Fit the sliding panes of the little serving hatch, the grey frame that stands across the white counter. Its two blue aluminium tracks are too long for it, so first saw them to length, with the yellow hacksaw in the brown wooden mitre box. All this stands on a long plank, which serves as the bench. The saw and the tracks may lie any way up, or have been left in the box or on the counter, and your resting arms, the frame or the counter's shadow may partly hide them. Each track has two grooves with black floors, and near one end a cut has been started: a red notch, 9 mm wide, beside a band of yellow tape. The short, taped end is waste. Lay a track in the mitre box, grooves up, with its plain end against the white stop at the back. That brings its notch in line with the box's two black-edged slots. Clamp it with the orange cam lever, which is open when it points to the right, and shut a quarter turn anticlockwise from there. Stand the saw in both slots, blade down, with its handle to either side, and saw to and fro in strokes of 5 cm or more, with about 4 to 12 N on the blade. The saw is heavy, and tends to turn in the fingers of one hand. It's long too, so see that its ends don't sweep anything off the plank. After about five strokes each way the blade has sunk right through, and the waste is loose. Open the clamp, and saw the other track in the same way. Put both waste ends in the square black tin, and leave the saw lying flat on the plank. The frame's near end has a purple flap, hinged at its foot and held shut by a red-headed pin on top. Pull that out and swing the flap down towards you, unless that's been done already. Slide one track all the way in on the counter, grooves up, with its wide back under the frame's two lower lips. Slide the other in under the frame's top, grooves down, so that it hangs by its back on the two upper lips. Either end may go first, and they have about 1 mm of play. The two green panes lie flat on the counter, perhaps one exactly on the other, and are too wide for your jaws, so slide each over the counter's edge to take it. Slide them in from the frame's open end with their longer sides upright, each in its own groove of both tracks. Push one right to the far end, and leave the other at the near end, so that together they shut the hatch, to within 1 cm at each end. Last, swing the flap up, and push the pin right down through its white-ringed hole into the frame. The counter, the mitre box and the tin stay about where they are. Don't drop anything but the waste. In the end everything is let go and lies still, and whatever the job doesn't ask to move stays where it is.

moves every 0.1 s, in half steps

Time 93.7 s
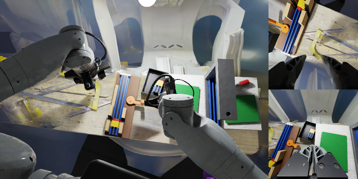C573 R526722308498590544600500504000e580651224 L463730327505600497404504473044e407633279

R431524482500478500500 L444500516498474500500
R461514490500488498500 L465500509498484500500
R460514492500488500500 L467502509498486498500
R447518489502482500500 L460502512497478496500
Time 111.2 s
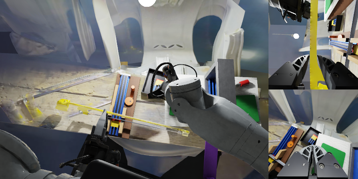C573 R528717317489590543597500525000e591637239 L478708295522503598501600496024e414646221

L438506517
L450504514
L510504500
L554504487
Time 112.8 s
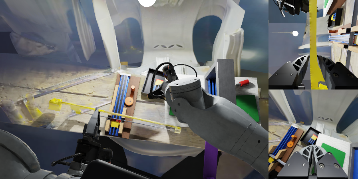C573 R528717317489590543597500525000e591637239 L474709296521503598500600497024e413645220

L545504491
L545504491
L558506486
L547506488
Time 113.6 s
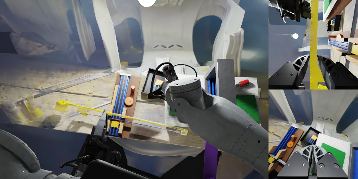C573 R528717317489590543597500525000e591637239 L478710295521504598501600496023e416646219

L438504517
L452502514
L512502500
L557502488
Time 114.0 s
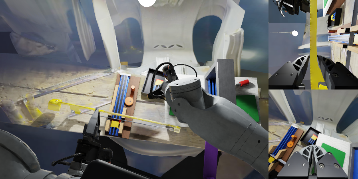C573 R528717317489590543597500525000e591637239 L474710296520503598500600497023e414645220

L547504490
L545504489
L558504486
L547506488
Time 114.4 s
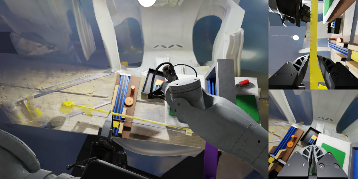C573 R528717317489590543597500525000e591637239 L484709293520503598500600497023e419648219

L488508502e494494491
L442508514e469480496
L449508512
L448508513
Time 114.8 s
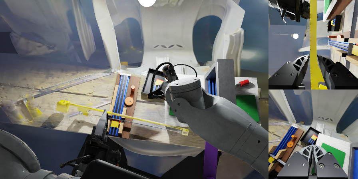C573 R528717317489590543597500525000e591637239 L478710295522503598501600497023e417646218

L436508515
L449506512
L510504498
L559500488
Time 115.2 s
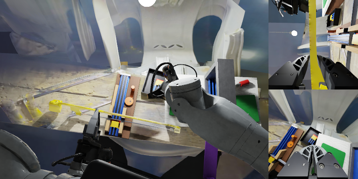C573 R528717317489590543597500525000e591637239 L474711295521504598500600496023e415645218

L547500490
L545500491
L559502488
L549502490
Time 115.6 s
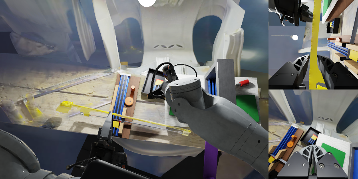C573 R528717317489590543597500525000e591637239 L484711293520503598500600497022e420648217

L496504501
L461504510
L453506512
L469504508
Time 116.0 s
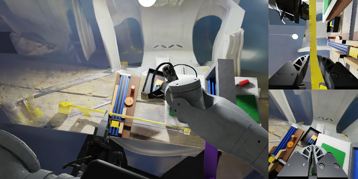C573 R528717317489590543597500525000e591637239 L480711294521503598501600496022e418647218

L473504508
L473504508
L473504510
L481500508
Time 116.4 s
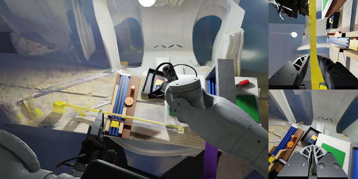C573 R528717317489590543597500525000e591637239 L475712295521504598500600495022e416646218

L485500507
L485498507
L485498505
L485498505
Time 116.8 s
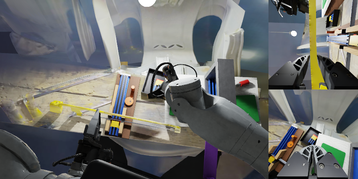C573 R528717317489590543597500525000e591637239 L472712296521505598500600495022e414645219

L487498507
L491498506
L495496505
L499496504
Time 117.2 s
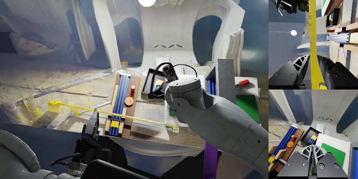C573 R528717317489590543597500525000e591637239 L471712296521504598500600495022e413644219

L499498504
L499498504
L499498504
L499498504
L499498504
L499496504
L499496504
L499498504
L499498504
L499498504
L499498504
L499496504
L499496504
L499498504
L499498504
L499498504
L499498504
L499498504
L499498504
L499496504
L499496504
L499498504
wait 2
L498498502
L498498502
L500498502
hold
L500468500502502502490
L502438498505504503490
L504450497
L484456501500502502490
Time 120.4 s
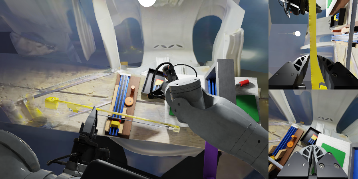C573 R528717317489590543597500525000e591637239 L471703296523503597499600497022e408640219

L466448503
L468454504498500502490
L458480507496498501490
L437496511
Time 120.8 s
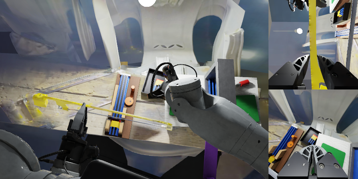C573 R528717317489590543597500525000e591637239 L462697297522505597498600496022e400633220

Re506490507 L425500513496498503490
Re506490507 L451500508
L455498509498498502490
L440500514496498501490
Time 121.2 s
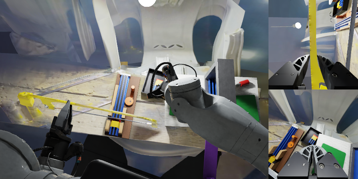C573 R528717317489590543597500526000e591636240 L450697299521508598497600493022e395627222

L428502519496498503490
L454498514
R476510503 L454502516496498501490
R451518508 L441504520494498501490
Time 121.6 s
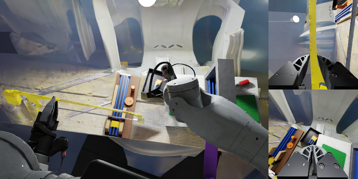C573 R526718318490590543597499525000e589637241 L439698303519511598497599490022e391622225

R430524506 L430504527493498504490
R451518502 L453504518
R454518503 L454504516496500503490
R445522509 L441506520494498501490
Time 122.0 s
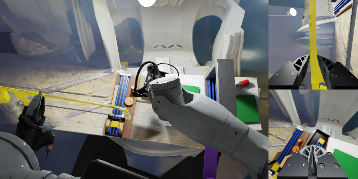C573 R515721320490590543597499525000e581641245 L428699306518515597497599485022e388617228

R430524506 L428506527493498504490
R453516501 L455504519
R454516503 L455504518496500503490
R445520509 L441506520494498501490
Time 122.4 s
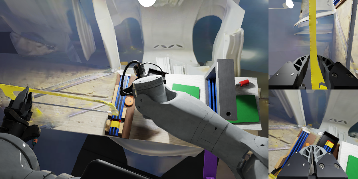C573 R505725322490590543597499525000e572644249 L417700310517519597496598481022e386613232

R430522506e432522508 L428506527493498504490
R453516501e453516501 L453504520
R471524498 L461522520493500506490
R484534501 L456542523487498505490
